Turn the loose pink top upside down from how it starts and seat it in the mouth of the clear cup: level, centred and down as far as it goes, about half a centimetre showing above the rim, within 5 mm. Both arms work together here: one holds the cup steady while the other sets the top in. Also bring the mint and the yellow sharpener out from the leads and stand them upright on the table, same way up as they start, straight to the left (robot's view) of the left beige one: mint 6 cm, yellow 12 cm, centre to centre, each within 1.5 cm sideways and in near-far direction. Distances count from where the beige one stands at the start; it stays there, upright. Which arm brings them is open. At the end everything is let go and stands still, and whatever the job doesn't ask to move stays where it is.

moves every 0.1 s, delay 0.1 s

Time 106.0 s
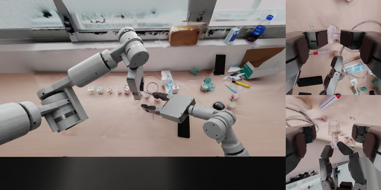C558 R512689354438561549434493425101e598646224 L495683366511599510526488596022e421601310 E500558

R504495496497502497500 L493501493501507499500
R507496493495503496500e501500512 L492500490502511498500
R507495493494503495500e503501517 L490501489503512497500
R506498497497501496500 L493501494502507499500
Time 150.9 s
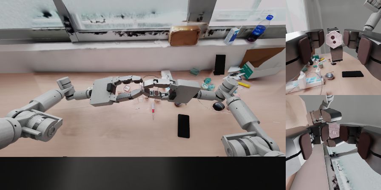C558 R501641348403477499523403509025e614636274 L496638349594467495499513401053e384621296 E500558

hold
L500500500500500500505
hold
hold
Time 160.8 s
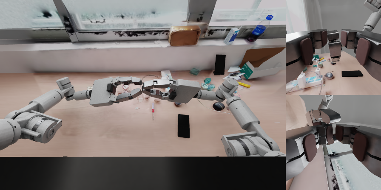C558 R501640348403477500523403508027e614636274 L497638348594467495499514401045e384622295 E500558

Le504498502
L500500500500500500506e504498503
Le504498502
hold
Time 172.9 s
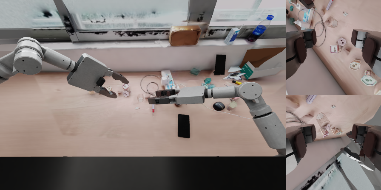C558 R516675354414546521454448428101e633639253 L466667365557580517434557450101e341594296 E500558

R494509504509501497500 L503510504507507511500e528513514
R495508500506500498500 L506506503505505508500
R495508500505501497500 L504508501504506509500
R494510503508502496500 L503511504506507512500e531511513
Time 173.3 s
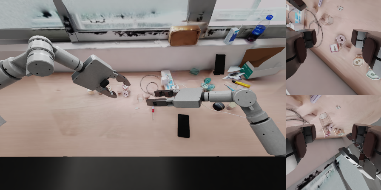C558 R514679356417548528451459423101e631640248 L466671366545587519422549462101e351597302 E500558

R494507501507501497500 L504508503505506509500e529518506
R494507500506501498500 L506507501504506507500
R494508503507501497500 L503510503504507509500
R494509501506501497500 L503510503504506509500e530513506
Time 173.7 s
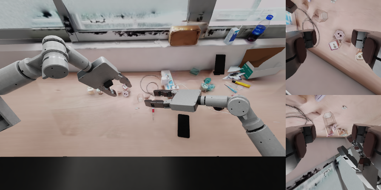C558 R513682357419548534448468421101e628642243 L467675368536591522413541472101e361601306 E500558

R495507501506501498500 L503508504504505509500e533518502
R495507501506501498500 L505510500503505508500
R495507501505501497500 L504509501503505507500
R496506500504500498500 L503507501502505506500e525513499
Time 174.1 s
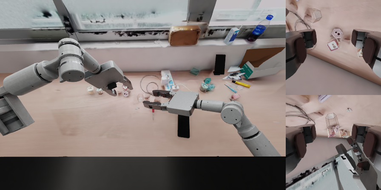C558 R511685358422548541445479419101e625643237 L468680369525594524406529482101e373605308 E500558

R496505500504500499500 L502506502502504506500e528518496
R497505502504501498500e489503489 L505507500502503505500
R497505501504501498500e488503490 L503506500502504505500
R496503500503500499500 L501505501502504505500e521512495
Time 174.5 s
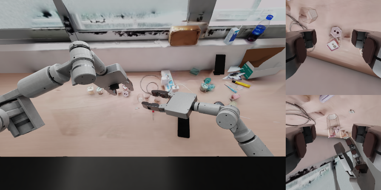C558 R509687359423547544444485419101e623644233 L468682370518595526403522489101e382609307 E500558

R497503500503500499500 L501505501502503505500e524518491
R498503501503501499500 L504505499501502503500
R498503500 L503504499500502502500
R498502500502500499500 L500503500501502503500e517512491
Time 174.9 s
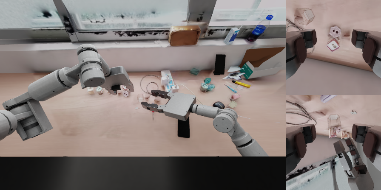C558 R509688359424546547443488419101e621644231 L468684371514595528402516493101e389613306 E500558

R498502501 L500503501501502503500e522517488
R498502501502500499500 L504504497500501502500
R499502501 L502503500501501502500
R498501500501500499500 L501502501e514510491
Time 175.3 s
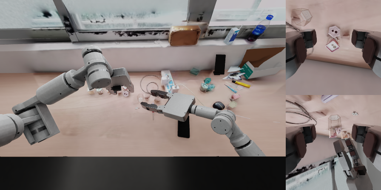C558 R508689359425546548443491419101e620644230 L468685371511595529401513495101e394616303 E500558

R498501500502500499500 L501502500501501502500e518513488
R498501501 L503504498500501502500
R499502501501501500500 L502503499500502502500
R499502501501501499500e493501495 L500502501e511506493
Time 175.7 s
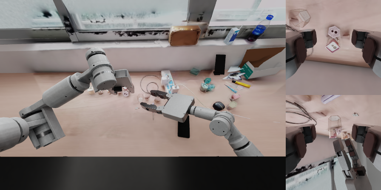C558 R508690360426545549442494419101e619644229 L469686371509595530401510497101e399619301 E500558

R499502500501500499500 L501502501501501502500e513509491
R498501500502500500500 L502503498501501502500
L502502499
R499502500501500499500 L501502500501501502500
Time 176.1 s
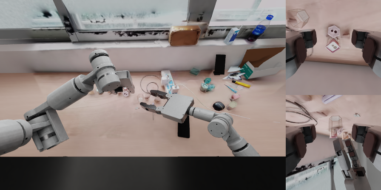C558 R507690360426545551442496419101e617645227 L469687372506595531400507499101e402621299 E500558

R499501501 L500502500501502502500e511505494
Le509505494
L501502499
L500500500
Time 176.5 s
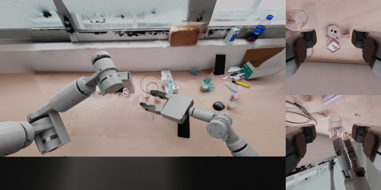C558 R507691360427545551442497419101e617645227 L469687372505594532400505501101e404622297 E500558

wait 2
L501506500501505500495
L501510501502509500495
L499512501503509500500
L499507500502506500500e497512487
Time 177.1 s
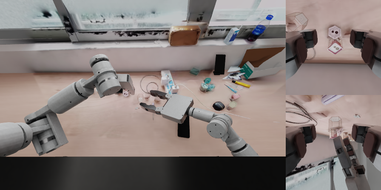C558 R507691360427545551442497419101e617645227 L470690373509594534401505512093e401624295 E500558

L498507499501505500493e500512485
L502508499501506499500
L502508500502507499507
L499507501502507499500e494510487
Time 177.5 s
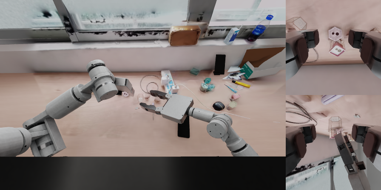C558 R507691360427545551442497419101e617645227 L470693373512593535402505519085e399628291 E500558

L499506500501505500500e501510486
L500506499500501500494
L502505501500501500490
L501505502500500500506
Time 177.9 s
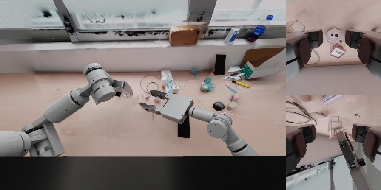C558 R507691360427545551442497419101e617645227 L470696373514592536403505525079e398631288 E500558

L500504501e507505492
Le509506491
L502502500500500499496
L501503501500500500490
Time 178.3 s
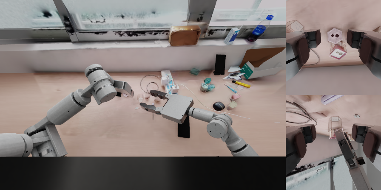C558 R507691360427545551442497419101e617645227 L470697374515592536403505525059e400632286 E500558

L500503501500500500506
L501502501
L501502501
L500502501500500500506e505502496
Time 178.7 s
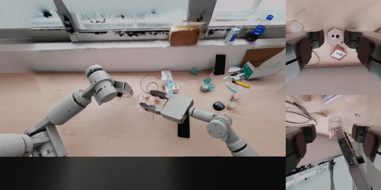C558 R507691360427545551442497419101e617645227 L470698374515592536403506525069e400632285 E500558

L500502500e506502496
hold
L500501500
hold
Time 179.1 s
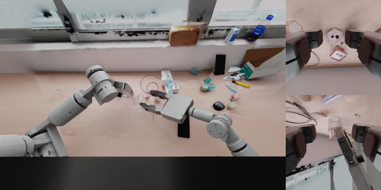C558 R507691360427545551442497419101e617645227 L470699374515592536403505525065e401633284 E500558

L500501501500500500492
hold
L500501500
L500501500500500500495
